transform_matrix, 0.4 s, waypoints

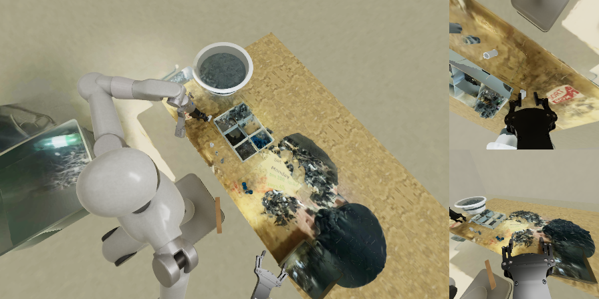R 259 -414 252, 88 40 -26, 42 -91 2, 71. L 384 263 48, 26 -13 -96, -55 79 -26, 34. Camera 212 -193 1046, 17 24 -96, 82 -57 0
right matrix: 0.231 0.421 0.877 0.259 0.126 -0.907 0.402 -0.414 0.965 0.018 -0.263 0.252; gripper: 0.071
left matrix: -0.793 -0.550 0.263 0.384 -0.594 0.793 -0.133 0.263 -0.135 -0.262 -0.956 0.048; gripper: 0.034

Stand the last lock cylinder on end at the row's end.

left matrix: -0.881 -0.241 0.408 0.415 -0.222 0.970 0.096 0.255 -0.419 -0.006 -0.908 0.044; gripper: 0.035
